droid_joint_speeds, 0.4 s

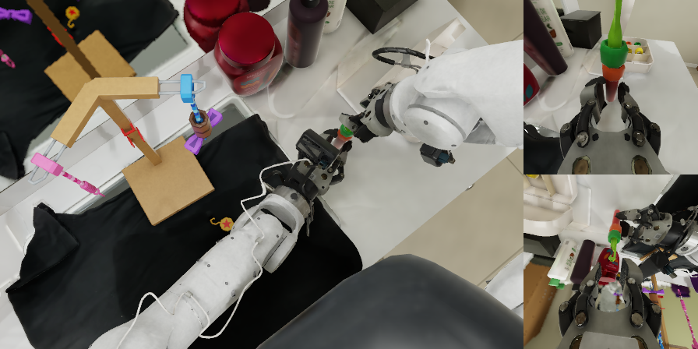R joints -92 61 81 -138 -136 -10 -17, 328 -298 200, 34 4 -94, -33 94 -8, 34. L joints 30 -95 19 -64 27 6 18, 332 -286 62, 25 -95 -19, -97 -26 2, 20. Camera 211 -7 980, 17 -13 -98, -61 -79 0

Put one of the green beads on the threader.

[0.18, 0.04, -0.01, 0.00, 0.04, 0.08, -0.14, 0.72, 0.00, 0.00, 0.00, 0.00, 0.00, 0.00, 0.00, 1.00]
